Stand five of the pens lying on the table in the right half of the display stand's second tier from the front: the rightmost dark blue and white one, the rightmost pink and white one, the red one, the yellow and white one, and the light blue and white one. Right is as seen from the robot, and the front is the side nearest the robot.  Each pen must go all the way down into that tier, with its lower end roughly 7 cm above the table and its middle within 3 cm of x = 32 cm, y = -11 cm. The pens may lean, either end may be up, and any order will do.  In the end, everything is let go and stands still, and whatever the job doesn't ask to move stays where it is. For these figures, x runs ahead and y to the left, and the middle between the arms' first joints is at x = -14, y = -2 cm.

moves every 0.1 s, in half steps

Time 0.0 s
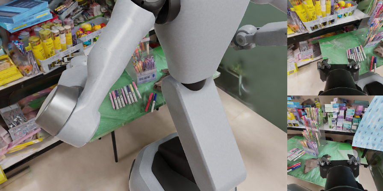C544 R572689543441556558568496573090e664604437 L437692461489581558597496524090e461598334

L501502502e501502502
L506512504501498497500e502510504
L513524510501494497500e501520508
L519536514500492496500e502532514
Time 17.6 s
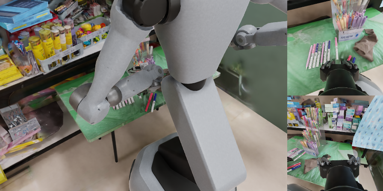C544 R572689543441556558568496573090e664604437 L496734492486585550596501526023e458641385

L497508493497494499500
L494506496497494499500
L497504497
L496500500
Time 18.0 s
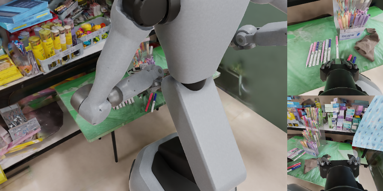C544 R572689543441556558568496573090e664604437 L496735491485586549596500529023e458642385

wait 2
L495508513
L489514526
L489518526
L490522517
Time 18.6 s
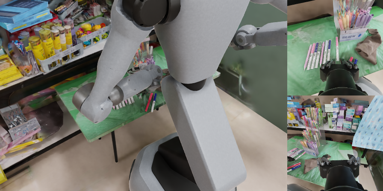C544 R572689543441556558568496573090e664604437 L495738495485586548596500529023e459643388

L495520509
L496514506
L497508503
L497504503
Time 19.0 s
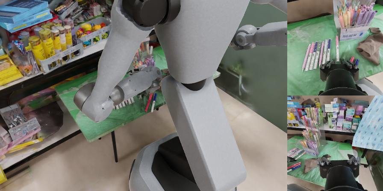C544 R572689543441556558568496573090e664604437 L494740496485586548596500529023e460643389

L499502503502498499478
L498500501500498500478
L500500500500500500487e493498505
L500500500500500500491e492498506
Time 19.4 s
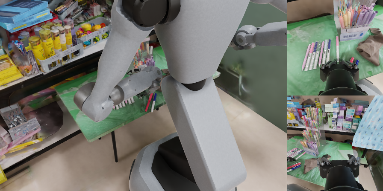C544 R572689543441556558568496573090e664604437 L494740496485586549595500530010e460643389

L498500501500500500491
L497500499500500500491
L494470492
L494440485
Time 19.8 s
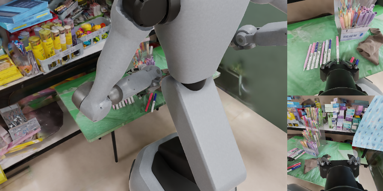C544 R572689543441556558568496573090e664604437 L494737495485586548595500530010e457641388

L485416485515510504491
L475410487527518508491
L466414477526522511491
L472408486526524511491
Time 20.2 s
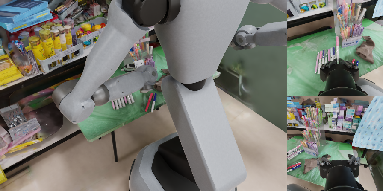C544 R572689543441556558568496573090e664604437 L488719492486576564598503518011e446631379

L482406499527526512491
L492408506523528514491
L502410521521532513491
L506410534519532514491
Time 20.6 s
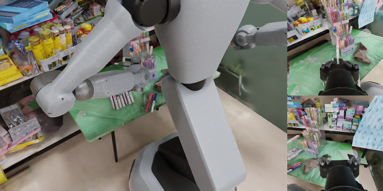C544 R572689543441556558568496573090e664604437 L486704494493565576599510500011e436620374

L511414547518532516490
L518418558516532517491
L520420568514532518491
L521420576514534518490
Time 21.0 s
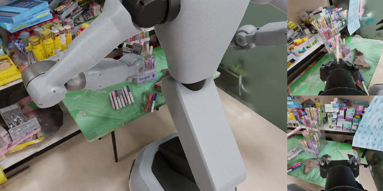C544 R572689543441556558568496573090e664604437 L490686506507555583594525476011e430614380

L524422581512534519491
L523426586510532519491
L531424593512534519491
L532426595510534519490
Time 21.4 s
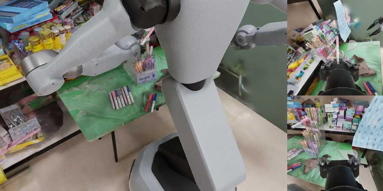C544 R572689543441556558568496573090e664604437 L497672523521552583581539456011e426614392

L526432596509532522490
L529430599509532522490
L528434597508532523490e479470613
L529434599508530523490e481458619
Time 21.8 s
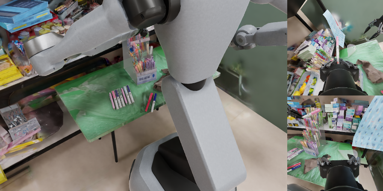C544 R572689543441556558568496573090e664604437 L505659542532552579562552441011e422610411

L513460562521542554490
L499486524535554581490
L496508495534558590490
L496506495534558590490
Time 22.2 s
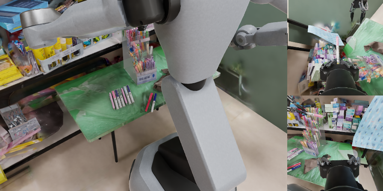C544 R572689543441556558568496573090e664604437 L506656547533552579498584446011e417596425

L497502499534558590490
L499504498534560590490
L497504499536560589490
L495504498536558589490
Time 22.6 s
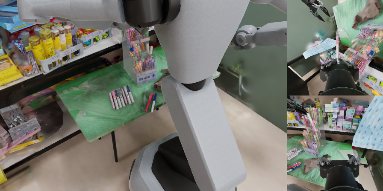C544 R572689543441556558568496573090e664604437 L506656547533552579429569485011e416580435

L497504497534558590490
L497502499534558590490
L496502500536558589490e517432545
L495504498536558589490e521434543
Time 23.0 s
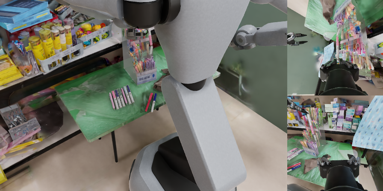C544 R572689543441556558568496573090e664604437 L506656546533552578406508534011e418566443

L493504499519532550491
L496502500504508514491
L496502500
hold
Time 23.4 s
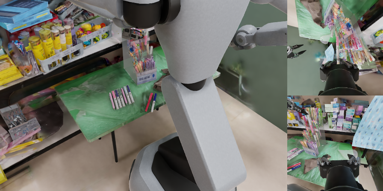C544 R572689543441556558568496573090e664604437 L506656546533553578410493542011e420563447

hold
L501530502502500504490
L503560503501500506490
L507578497
L507574501500498504490
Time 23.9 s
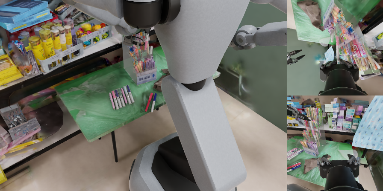C544 R572689543441556558568496573090e664604437 L507667547531554579410490542011e422568451

L506576504
L510568504500500504490
L502546504
L503534503
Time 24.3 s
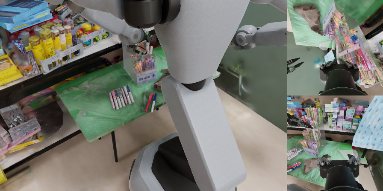C544 R572689543441556558568496573090e664604437 L508678547529554579410488542011e426575456

L502534504
L503536501499500503490
L501528502
L501522502
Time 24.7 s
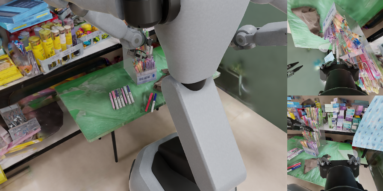C544 R572689543441556558568496573090e664604437 L509684548529555578410487542011e428580458

L500520500
L500516500
L500512500
L501510502
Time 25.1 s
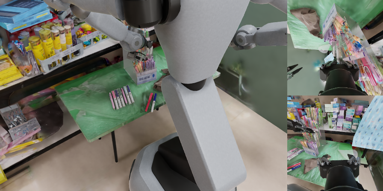C544 R572689543441556558568496573090e664604437 L509687548529555578410487542011e429582459

L501510502
L501510502
L502508499
L502504499
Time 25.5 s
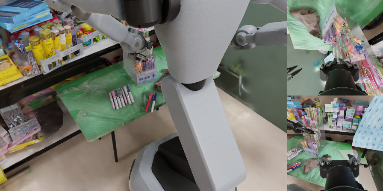C544 R572689543441556558568496573090e664604437 L509689548529555578410487542011e429583459

hold
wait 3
L502500499500500500514
L502502499500500500513
L500500500501500502511
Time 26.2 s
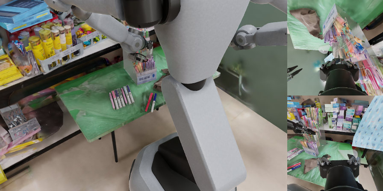C544 R572689543441556558568496573090e664604437 L509689548529555578410487542020e429583459

hold
hold
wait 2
L500480485
L498462470
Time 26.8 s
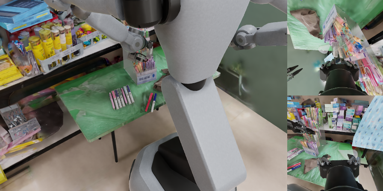C544 R572689543441556558568496573090e664604437 L509687546528555579410486542022e428581458

L511450443499508498500
L526448424499516498500
L518468446484486461500
L509490481466452425500
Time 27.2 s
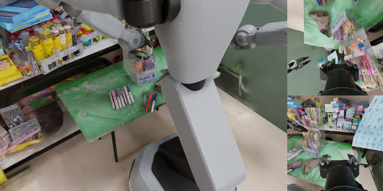C544 R572689543441556558568496573090e664604437 L512679536534556576407507537022e423578450

L500496500461438414500
L503494503463438414500
L502494504465438413500
L501496502465438413500e496582419
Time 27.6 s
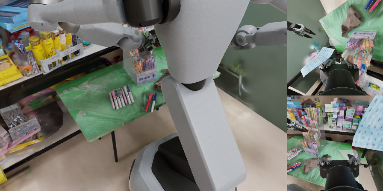C544 R572689543441556558568496573090e664604437 L513679536535556575426566485022e419592436

L499496503463438414500e502582419
L497496503462438412500
L497512482475456437500
L492532460484472463500
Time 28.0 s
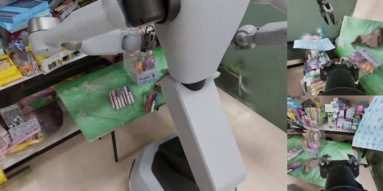C544 R572689543441556558568496573090e664604437 L513679535536554576476584452022e420604423

L492548445486478471500
L494544446487478471500
L494548444486478471500
L494548444486478473500
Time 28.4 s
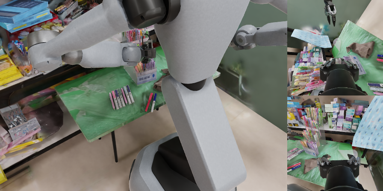C544 R572689543441556558568496573090e664604437 L512688524536554576502581442022e422610412

L494546444487476475500e516528441
L494548444486476473500e518528440
L495548443486474473500
L492548445485474476500
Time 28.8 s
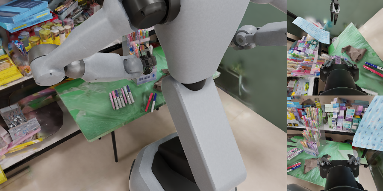C544 R572689543441556558568496573090e664604437 L511697512533554578531572437022e426616400

L497548442483474477500
L494546444485474476500
L497546442485474476500
L493550442484472478500
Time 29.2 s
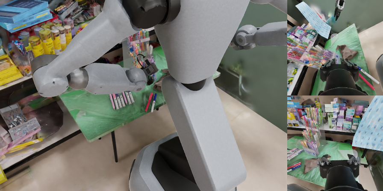C544 R572689543441556558568496573090e664604437 L511706501528557578554558439022e429619392

L497546442484472478500
L499546442484472478500
L500546444484472478500
L500546444484472478500
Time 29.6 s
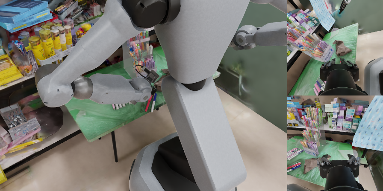C544 R572689543441556558568496573090e664604437 L511715490522561576574541446022e434622385

L498544444484472478500
L497546442484472478500
L498546444484470478500
L499546442482470479500
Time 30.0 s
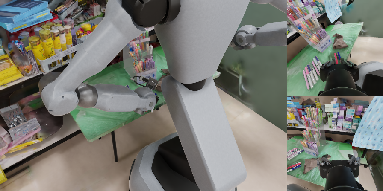C544 R572689543441556558568496573090e664604437 L511723481517566574587524458022e437624379

L500526465491484489500
L498524470492486491500
L496526469491482489500
L500528463490482487500
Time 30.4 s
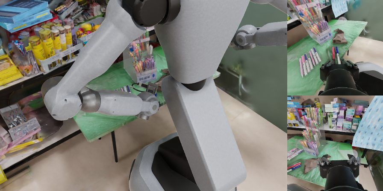C544 R572689543441556558568496573090e664604437 L511729472514570570595511469022e440625375

L497518477495490493500
L495516483496492495500
L497516482493490494500
L498516481493490494500
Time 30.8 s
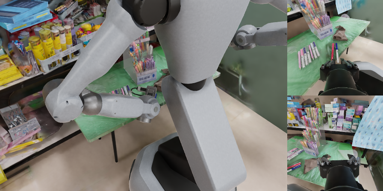C544 R572689543441556558568496573090e664604437 L511732469513572568597505475022e442625374

L498512486496492495500
L497510488497494497500
L495510489497494497500
L496508491497494497500
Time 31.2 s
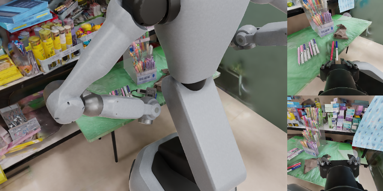C544 R572689543441556558568496573090e664604437 L511733467513573567598502479022e442625373

L496508491
L498508490498496496500
L497508493
L497506493
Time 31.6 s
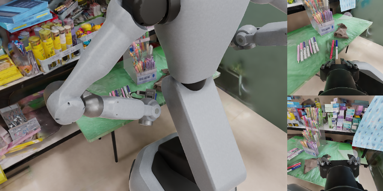C544 R572689543441556558568496573090e664604437 L511734465513573567598500481022e443625372

L497504497
L497502497
L497502497
L497502497
L497502497
L497502497
L497502499
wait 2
L499508518
L498516536498504501500
L499520538
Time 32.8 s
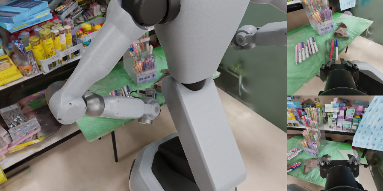C544 R572689543441556558568496573090e664604437 L511736469514574566598500480022e443627374

L494520527
L500520511
L499514509
L500508504
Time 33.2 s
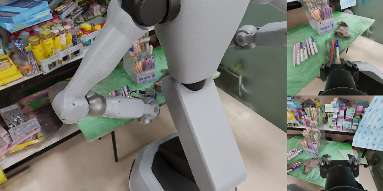C544 R572689543441556558568496573090e664604437 L511740471513574566598500480022e445629376

L499504503
L501502502502500499478
L502500504502500499478
L503500501500500500487
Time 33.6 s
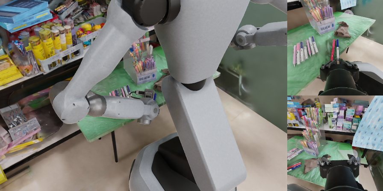C544 R572689543441556558568496573090e664604437 L510740471513573566598500480011e444629376

L503500501500500500491
L503500501500500500491
L502500499500500500491
L501470493
L500440489
L501422502507510501491
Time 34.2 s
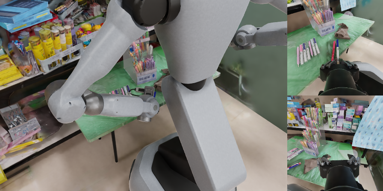C544 R572689543441556558568496573090e664604437 L510733470513573567598501479011e442625374

L501418517514520503491
L494420533515524504491
L495420544515522504491
L495416559518522506491
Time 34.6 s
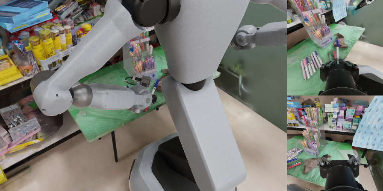C544 R572689543441556558568496573090e664604437 L509719475521568571594506466011e435618374

L494418563516522506491
L490418574514522507491
L490416583516522506491
L488414588517520508491
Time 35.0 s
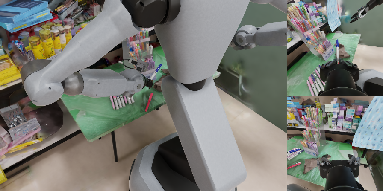C544 R572689543441556558568496573090e664604437 L508702491531561573586515451011e428612379

L488418588514520512491
L491416591514520512491
L491414595514518512491
L493416596510518513491
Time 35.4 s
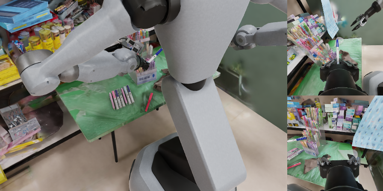C544 R572689543441556558568496573090e664604437 L506687508536559573577526441011e425611387

L493416596509518516491
L492416599510516518491
L494418598506514519491
L496418597503512523491
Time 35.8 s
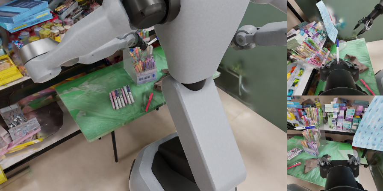C544 R572689543441556558568496573090e664604437 L505672526536561570565537434011e422609403

L496418597502512525491
L501416595501510528491
L500416596499508533491e463318698
L499448559514538557491e472292658
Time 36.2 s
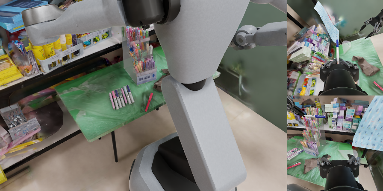C544 R572689543441556558568496573090e664604437 L507657543530567568549550429011e418593430

L485482526528568581491e489312602
L485504500529578583491
L489510494527576580491
L492506497527576578491
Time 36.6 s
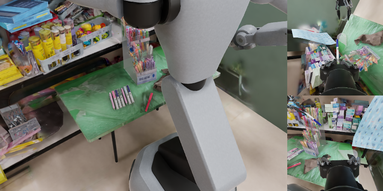C544 R572689543441556558568496573090e664604437 L506656545528568567472573437011e420563446

L492506497527576578491
L491502499529576579491
L490504498527576580491
L490504498527576580491
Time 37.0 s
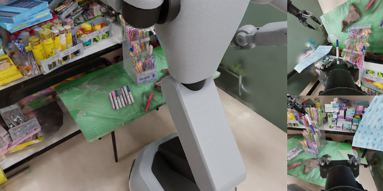C544 R572689543441556558568496573090e664604437 L506657544527569567418553479011e429543456

L489502500529576579491
L488504498529576579491
L488504498529576579491e576440535
L489502500515542546491e533474512
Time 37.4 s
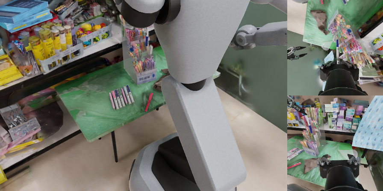C544 R572689543441556558568496573090e664604437 L505657544526570567409495540011e446527466

L490500502503508512491
L497498503
hold
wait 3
L503528501501500502490
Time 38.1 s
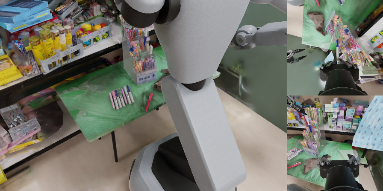C544 R572689543441556558568496573090e664604437 L505657544525570567409493542011e447526466

L506560499500500504490
L508576494498500505490e481578528
L510574498500500504490e471588519
L511572500499498503490
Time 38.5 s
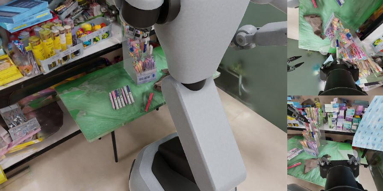C544 R572689543441556558568496573090e664604437 L505669545522570568410488542011e445539471

L514568496499500503490
L508544499e478562500
L504538498499500503490e465564489
L501534502
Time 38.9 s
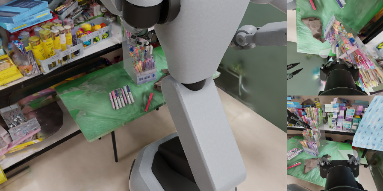C544 R572689543441556558568496573090e664604437 L507681544521571567410486542011e442552473

L508534499
L502528499e481546491
L502522499e474548485
L500518500
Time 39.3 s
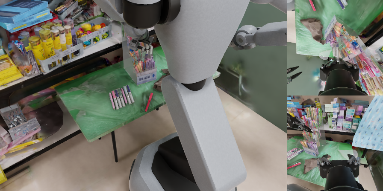C544 R572689543441556558568496573090e664604437 L508686544521571567410486542011e439560472

L504514500500498500490
L502512499e486530488
L504512498e480534484
L499512498
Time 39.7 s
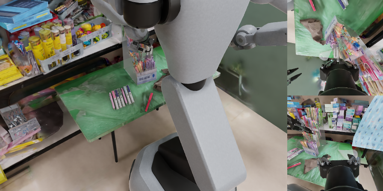C544 R572689543441556558568496573090e664604437 L508688544520571567410486542011e437564471

L502510499
L500508500
L500506500e489518489
L502502499e489516489
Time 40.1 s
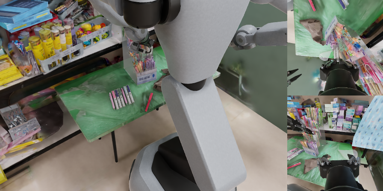C544 R572689543441556558568496573090e664604437 L508689544520571567410486542011e437567470

hold
hold
hold
hold
L499502498500500500514
